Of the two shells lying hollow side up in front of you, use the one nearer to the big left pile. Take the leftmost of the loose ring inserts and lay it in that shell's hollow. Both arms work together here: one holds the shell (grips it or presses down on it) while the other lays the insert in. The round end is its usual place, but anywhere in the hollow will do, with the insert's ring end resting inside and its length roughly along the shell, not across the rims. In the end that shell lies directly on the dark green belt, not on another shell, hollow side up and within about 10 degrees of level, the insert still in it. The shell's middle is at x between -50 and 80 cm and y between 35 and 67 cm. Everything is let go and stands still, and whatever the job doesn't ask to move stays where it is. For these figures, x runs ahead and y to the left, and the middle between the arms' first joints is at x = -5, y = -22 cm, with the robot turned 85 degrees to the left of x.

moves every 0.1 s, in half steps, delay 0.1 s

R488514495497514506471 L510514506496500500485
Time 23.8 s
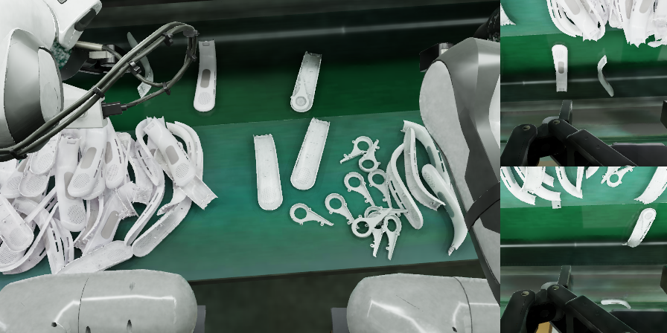C562 R571635360503587549400503501088e550593210 L431637364501588548400500502088e441593214

R477528492491528514471 L520528512491498500485
R461546487490540519474 L535546520488498499488
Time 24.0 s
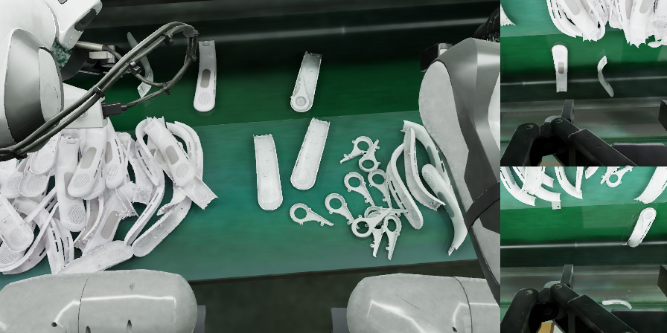C562 R570636360503587549400501504080e550593210 L431638364501588547400500502080e441592215

R451560481486546521485 L549558528486498499500
R451568476485550519494 L557564535485496497500
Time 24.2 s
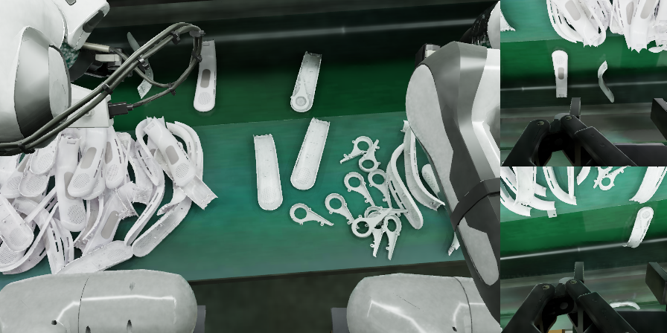C562 R566639360503588547401496513062e549593211 L433641365500590544400499501073e441590217

R452570474485552519500 L562568539486496496500
R454570473485554519500 L562568539486496496500
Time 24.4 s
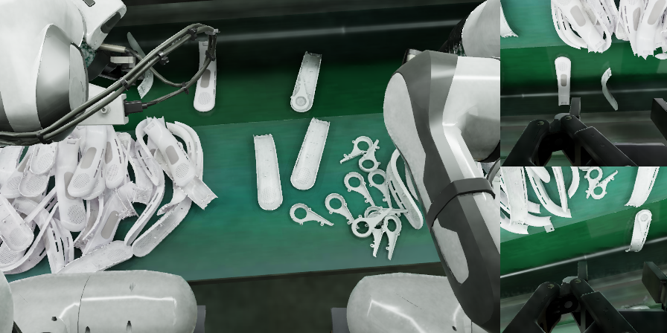C562 R563643359503590544403493522059e547592211 L435645366500591541400499501073e441587219

R454568473485554519500 L562568539486496496500
R454568473486554517500 L561566538486496496500
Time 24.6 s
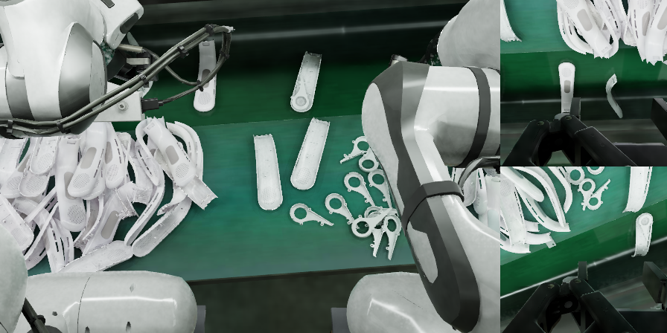C562 R558648358504591541407489534059e545592212 L439650369500593538400500500073e440583224

R454570473486554517500 L562564539487496498500
R454570473485554515500 L564562538487496498500
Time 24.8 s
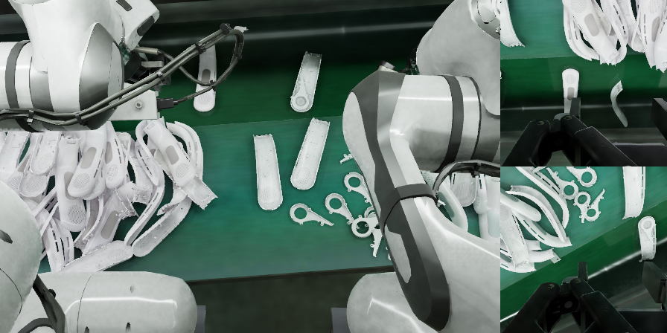C562 R553654356505593536414485549059e542592212 L444657371500594533400500500073e440579231

R454570475485556515500 L565560540486496496500
R455570476487556514500 L566560542486496496500
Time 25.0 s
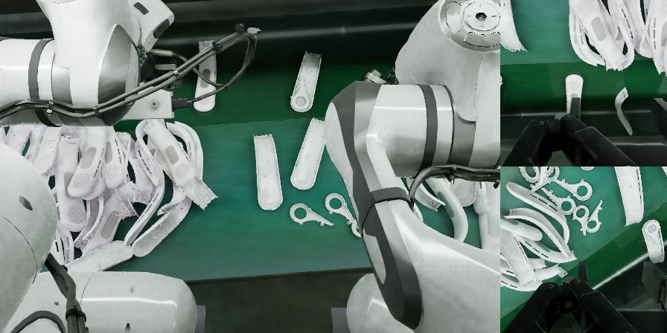C562 R550658355505594534419484557059e541592213 L447661372500595531400500499073e441576235

R454570477487556514500 L566560542485496497500
R455572479488556511500 L566560542485496497500
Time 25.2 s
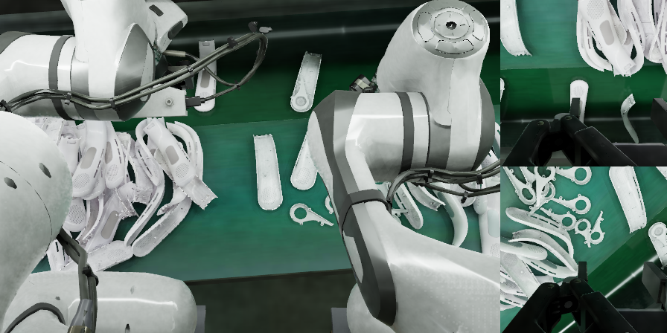C562 R545665352506595529431483570059e539591214 L452667375500596527400500499073e441572243

R456572481488556511500 L566560542485496497500
R457572484490556510500 L568562543486496496500
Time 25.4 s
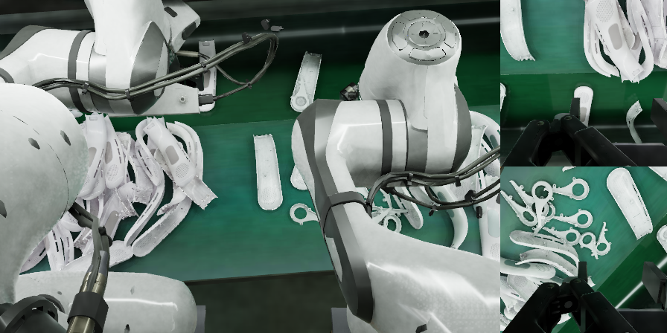C562 R541670350507597525441484579059e537590216 L455672377500597522400500498073e442570250

R457574487490556510500e458478541 L568562543486494496500
R459574490490556507500e455476547 L569562540486494496500
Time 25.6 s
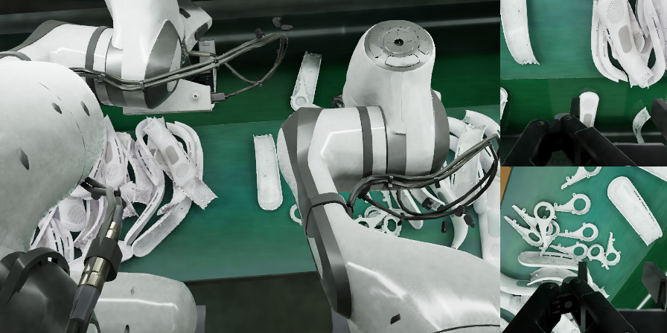C562 R537676348508598521453485587059e535589218 L459677379500598519400500497073e443568257

R460576492492558506500 L571562539486494496500
R460576494491558505500 L571562539487496498500
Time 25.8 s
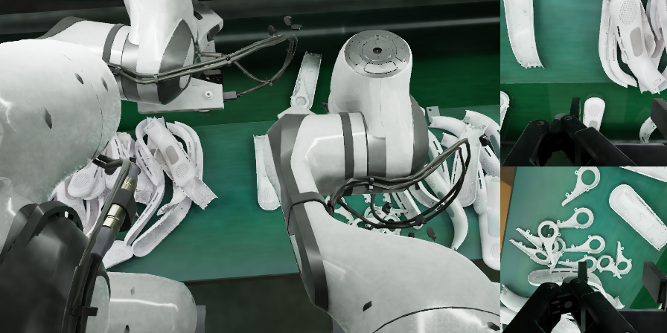C562 R534680347508598518462486592059e534588219 L462680380500599516400500497073e444567263

R457576496491556505500 L573562538487496498500
R457578496491556505500 L572562536486496499500
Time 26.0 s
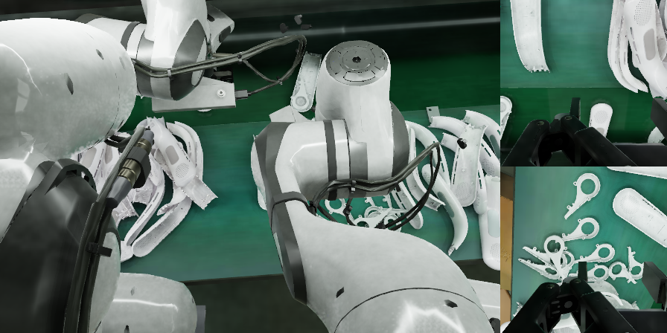C562 R531686346510598514476488596059e531586223 L467685382500599512400500496073e445566270

R453578498491556505500 L572562536486496499500
R453578501491558505500 L570562537486496499500
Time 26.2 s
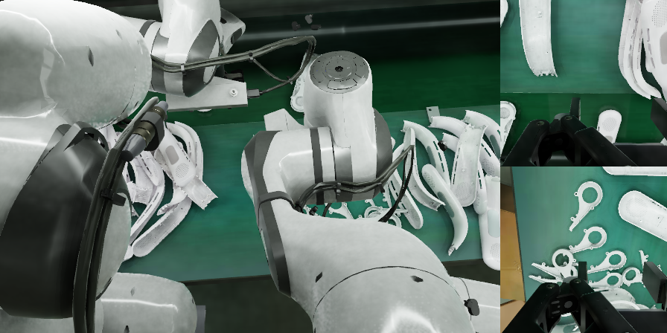C562 R528693344511599510492491599059e528583228 L472691384500600507400501495073e446566279

R453578501491556505500 L569562536487496500500
R463556504494542506500 L550544530491496500500
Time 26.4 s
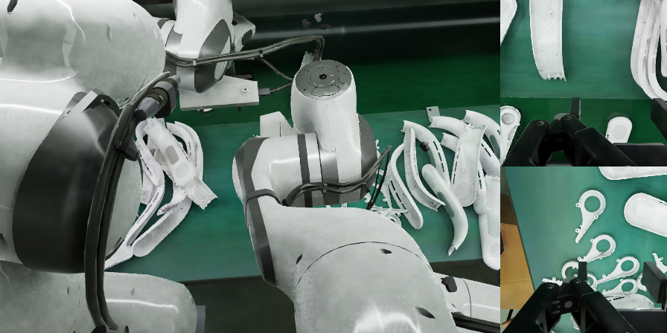C562 R526697343513599508503492600059e527582231 L476695385501600504400501494073e447567285

R467554506494538506500 L547540525492498502500
R470550507494536506500e473482576 L542532523494498501500
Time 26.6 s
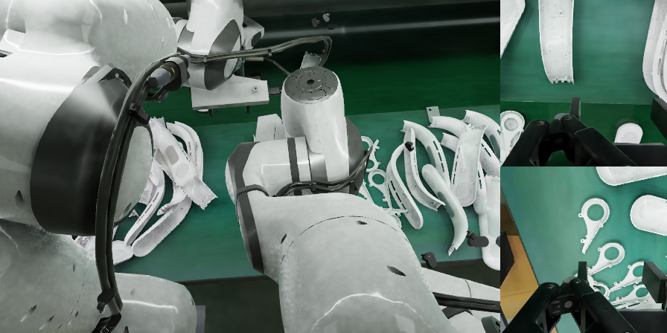C562 R523704343513599504516494599059e524579238 L481700387501600500400501493073e448569293

R472550506496536505500e471486572 L542528518494498501500
R477538508497528504500 L534520516
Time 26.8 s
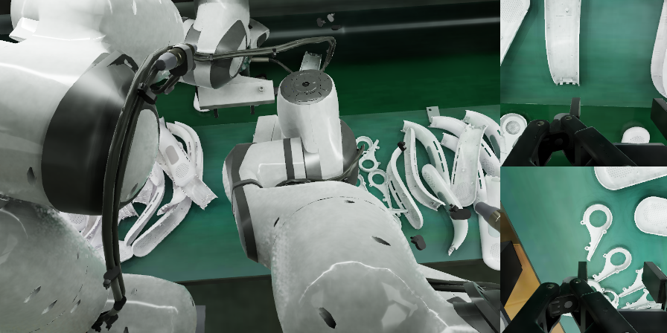C562 R522706342513599502522495597059e523578242 L483702387502600499400501493073e448569296

R481530508496526502500 L530516513495498503500
R484526509496526502500 L526514511495498503500
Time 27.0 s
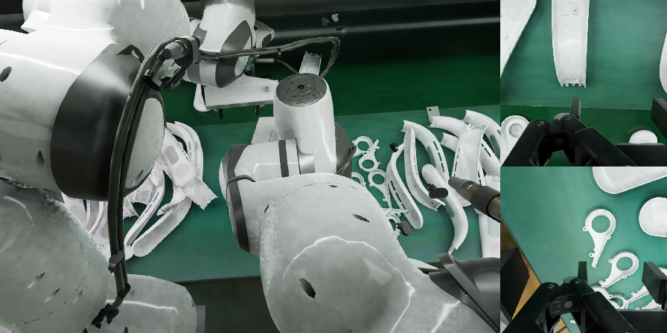C562 R521710342513599500529497596059e521577246 L485704388502600497400502492073e449571300

R484524509496526502500 L524510510495498503500
R487524509498526501500 L522510507493500504500
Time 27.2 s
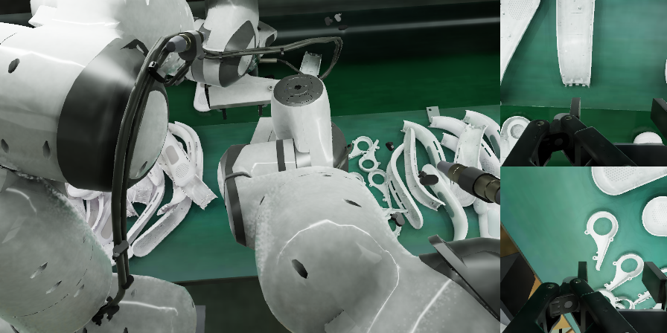C562 R520712342513599497536498593059e520577250 L487706389502600496400502492073e450572302

R487520509499522503500 L518506504493500504500
R489520508498528501500 L518506504493500504500
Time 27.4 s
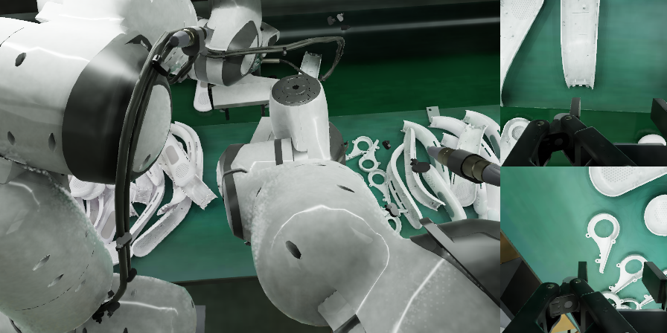C562 R520714342514599496541498591059e519576252 L489708389502600495400502491073e450572304

R490518510497534499500 L518504504490498503500
R490518510497536499500e476506536 L517504502490498503500
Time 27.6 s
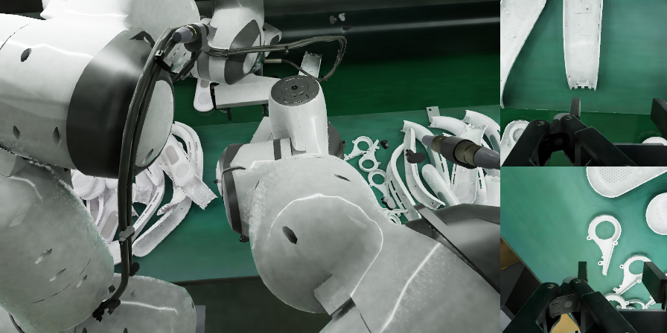C562 R520715341514599494547499589059e518576255 L490709390502600493400502491073e450573306

R491512512498526501500e480506527 L514500501493498504500
R491506509498516501500 L510498501495500503500
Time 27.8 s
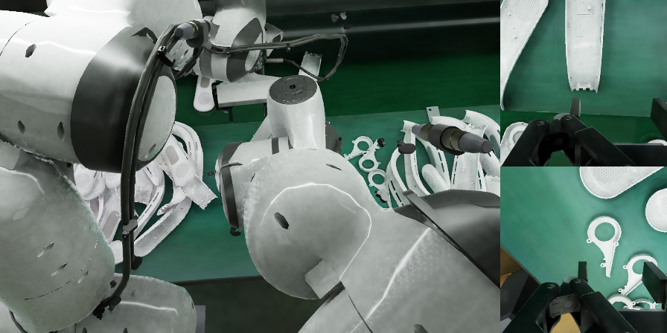C562 R520717342514599493553499585059e517576257 L490709390502600491400501491073e451574307

R492500506498510501500 L509494500
R490500503498508501500 L506492499
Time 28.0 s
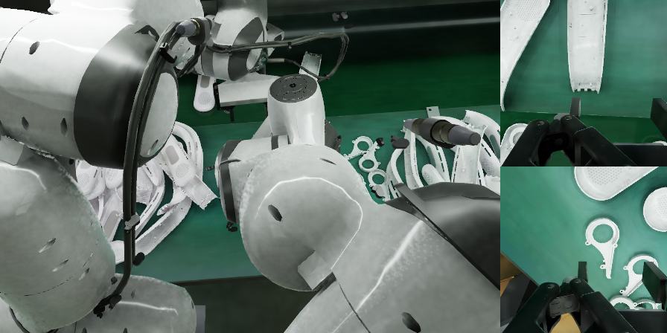C562 R520717342514599492556499583059e516576258 L491710390502600490400501491073e451574308

R492498502498506501500 L506492499
R492498502 L504492500
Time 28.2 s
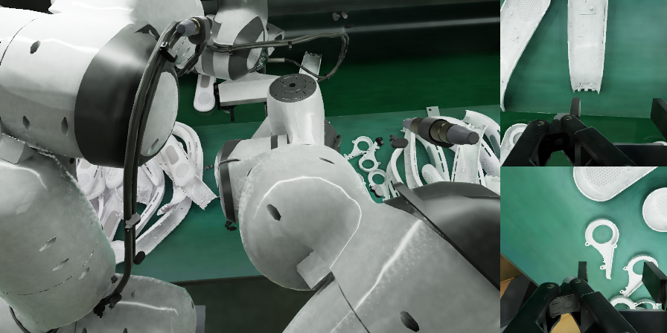C562 R520717343514599492556499583059e516576258 L491710390502599490400501491073e451574308

R494498501 L504492500
L503496501
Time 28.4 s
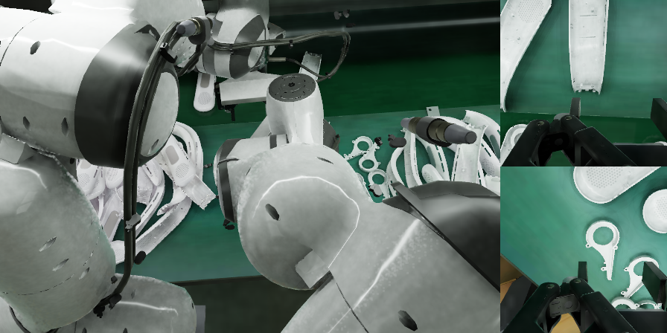C562 R519717343514599492557499582059e516576258 L491709390502599489400501491073e451574308

hold
hold
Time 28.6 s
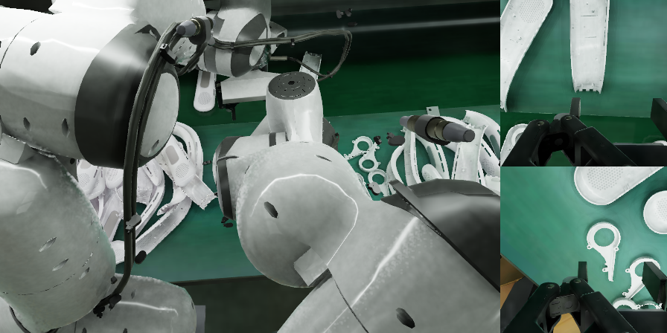C562 R518717343513599491558500582059e516576259 L492709390501599489400500491073e451574308

hold
hold
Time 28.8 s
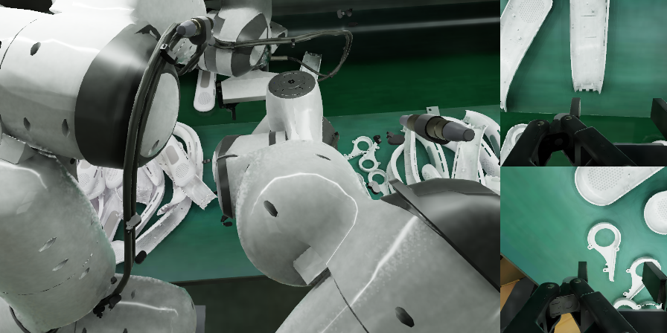C562 R518717343513599491558500581059e516576259 L492709390501599489400500491073e451574308

R498518501502500499506
R491536500502500499506
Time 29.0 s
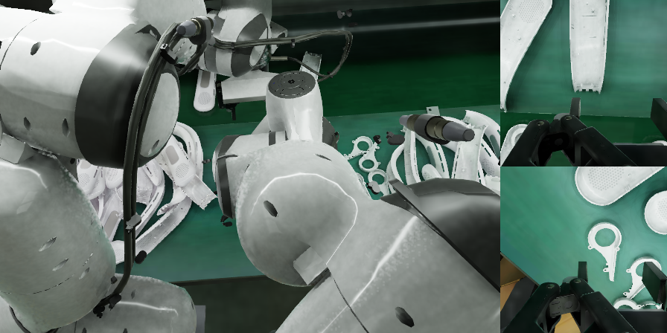C562 R518717342513599491558500581060e515577259 L492709390501599489400500491073e451574308

R490548503
R489554506
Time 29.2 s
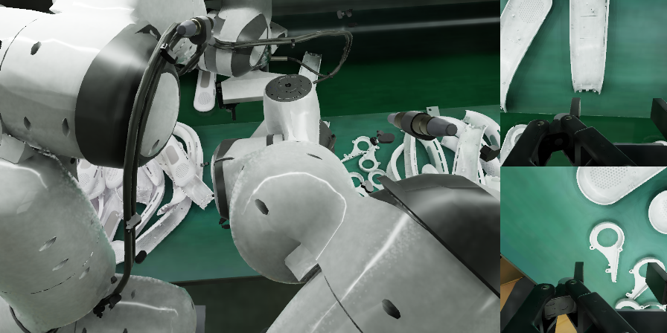C562 R518719342514599490558500581065e515577260 L492709390501599489400500491073e451574309

R489548508503500505500
R487542509502500508500
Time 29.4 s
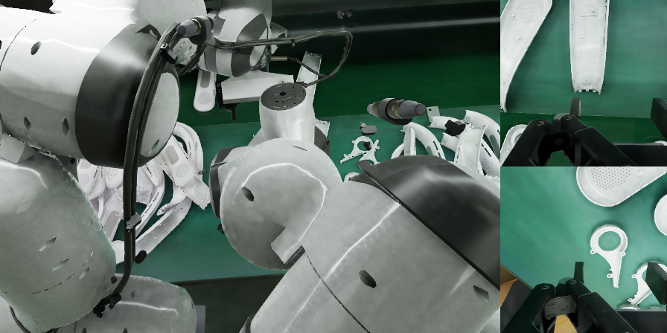C562 R519724341516598490558499581065e512578264 L492709390501599489400500491073e451574309

R483534511503500510500
R483528511505500509500e499500541
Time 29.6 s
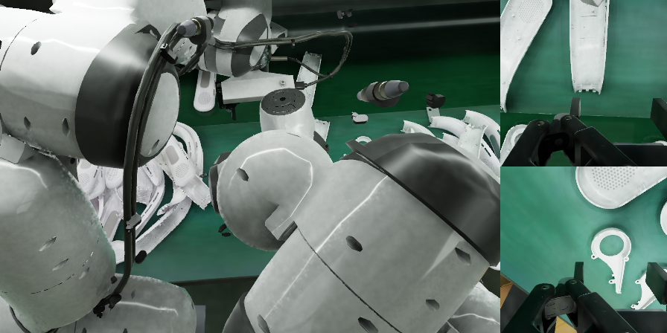C562 R519728341516598489559499581065e511578268 L492709390501599489400500491073e451574309

R484520513505498509500e499502528
R487514514506496506500
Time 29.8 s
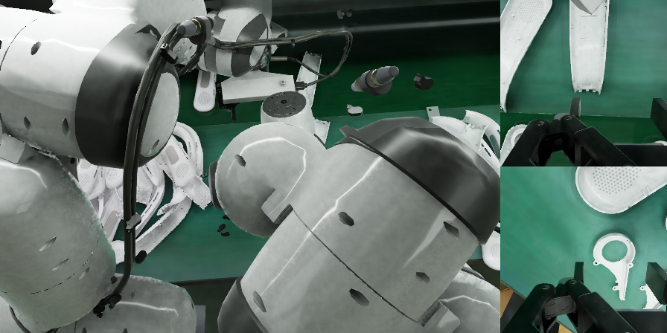C562 R518730341515598488561500580065e511578271 L492709390501599489400500491073e451574309

R491508516507494505500
R496504518506492503500
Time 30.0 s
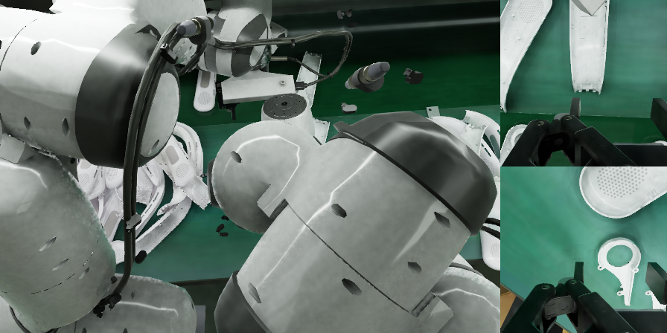C562 R517731340514598488561501579065e510579272 L492709390501599489400500491073e451574309

R499500519508492502500
R499500519508492502500
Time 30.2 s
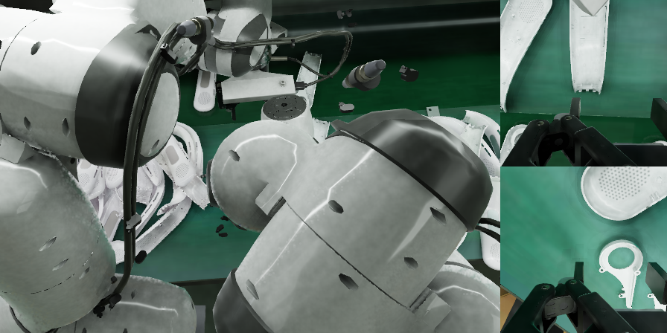C562 R517732340513598487561502579065e510579273 L492709390501599489400500491073e451574309

R499498519508492502500
R499498519508492502500
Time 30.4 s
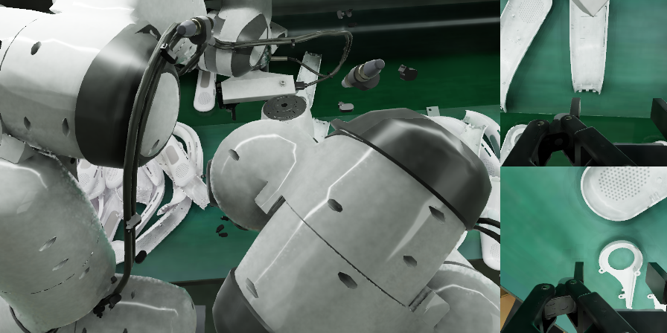C562 R517732340513598488561502579065e510579273 L492709390501599489400500491073e451574309

R500500513505494502500
R499502507
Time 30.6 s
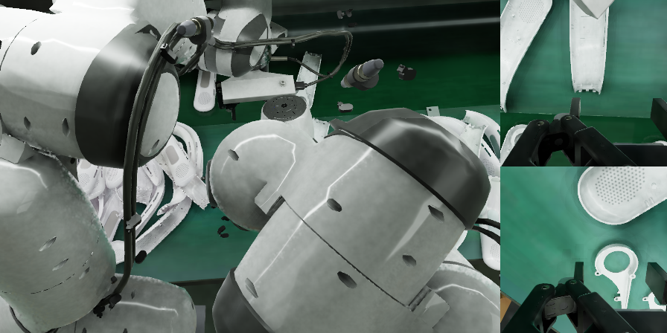C562 R517732342513599490560500580065e510579273 L492709390501599489400500491073e451574309

R501504502
R500504500
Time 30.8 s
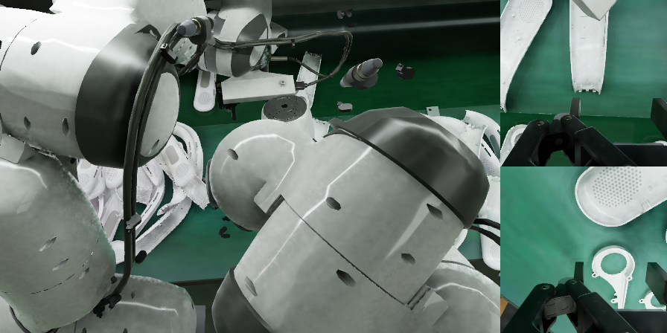C562 R517732343513599491559500581065e510579274 L492709390501599489400500491073e451574309

R500506500
R500508500e488508499
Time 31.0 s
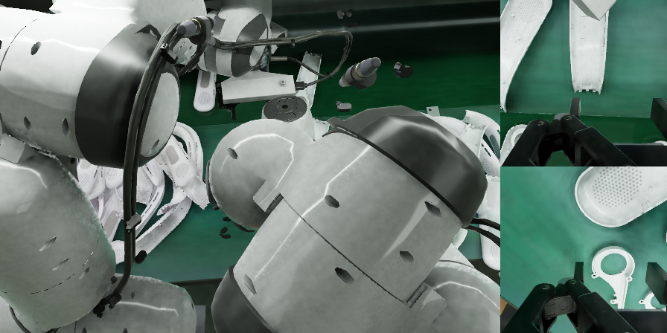C562 R517732343513599491558500581065e509579274 L492709390501599489400500491073e451574309

R500508500e486510499
R501508502
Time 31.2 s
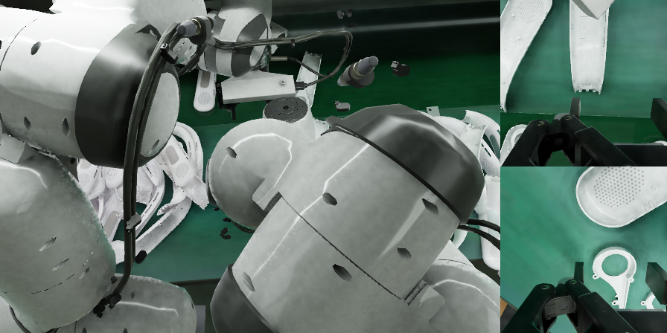C562 R517733342513599491559500581065e509579274 L492709390501599489400500491073e451574309

R499508503
R500508504
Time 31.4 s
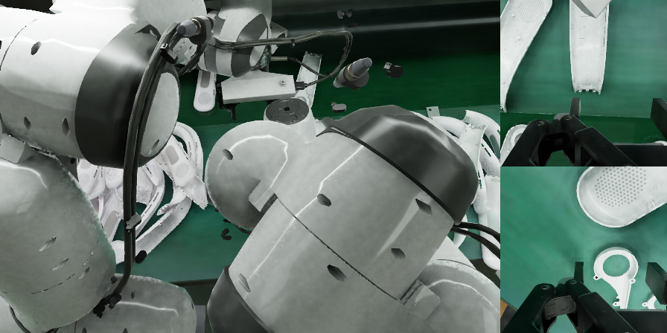C562 R517733342512599491559500581065e509580274 L492709390501599489400500491073e451574309

R500506504
R500502504
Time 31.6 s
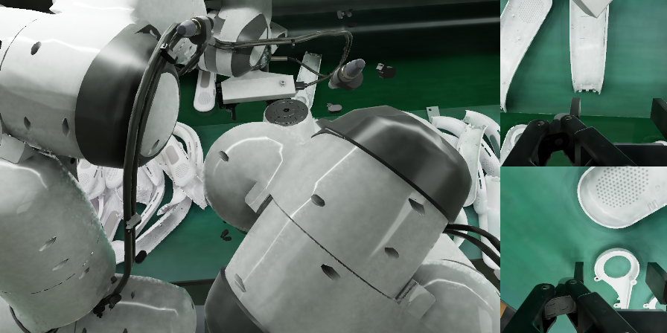C562 R517734342512599491559500581065e508580275 L492709390501599489400500491073e451574309

R498500505
R498500505
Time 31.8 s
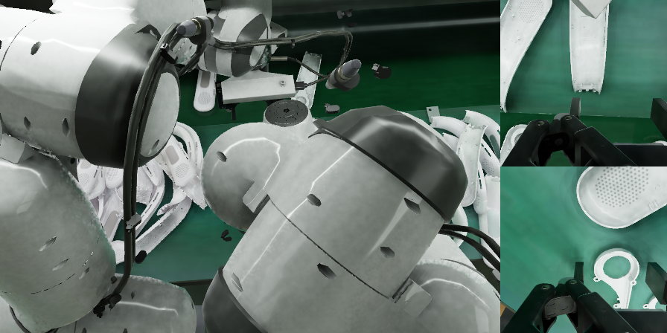C562 R517734342513599491558500581065e507581275 L492709390501599489400500491073e451574309

R497500504
hold
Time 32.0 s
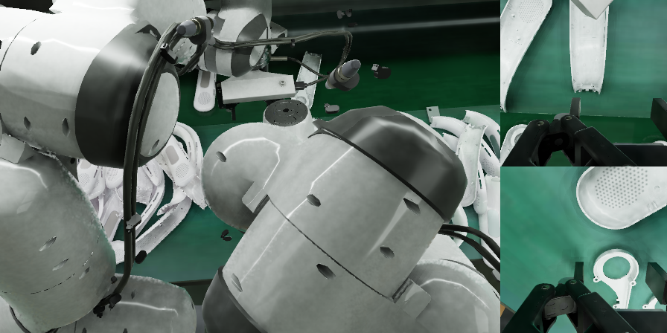C562 R517734342513599491558500581065e507581275 L492709390501599489400500491073e451574309

hold
hold
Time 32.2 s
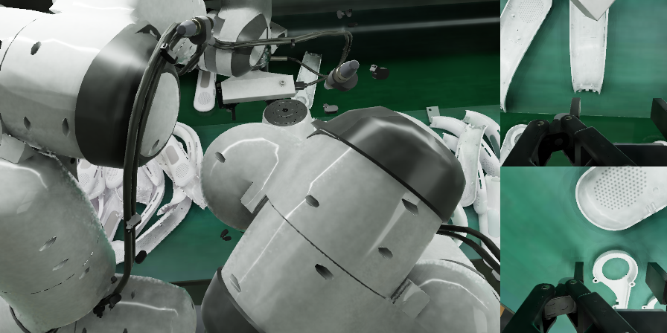C562 R517734343513599491558500581065e507581275 L492709390501599489400500491073e451574309

hold
hold
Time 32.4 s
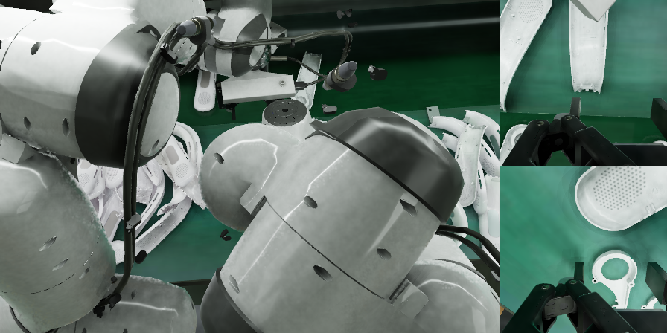C562 R517734343513599491558499581065e507581275 L492709390501599489400500491073e451574309

hold
R499500498500500500460
R499500498500500500460
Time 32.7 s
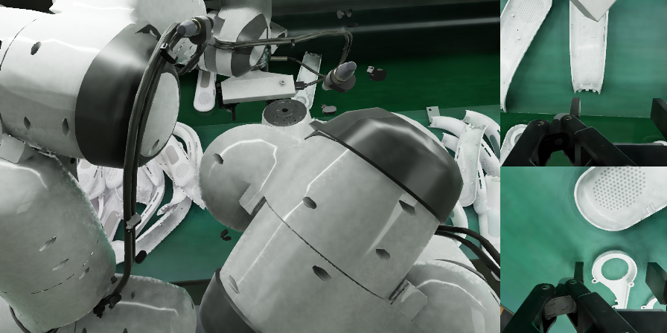C562 R517734343513599491558499581063e507581275 L492709390501599489400500491073e451574309

R499500498500500500460
R499500498500500500460
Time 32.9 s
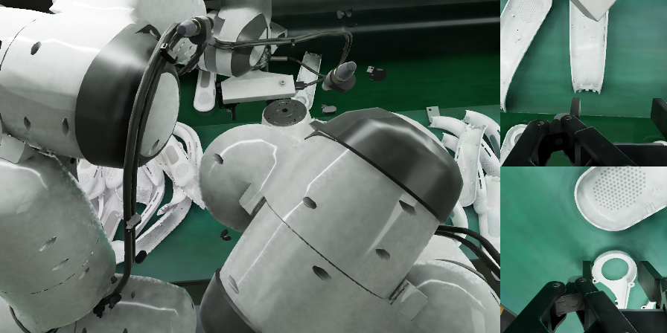C562 R517735343513599491558499581047e507581275 L492709390501599489400500491073e451574309

R500500500500500500460
R500500500500500500460
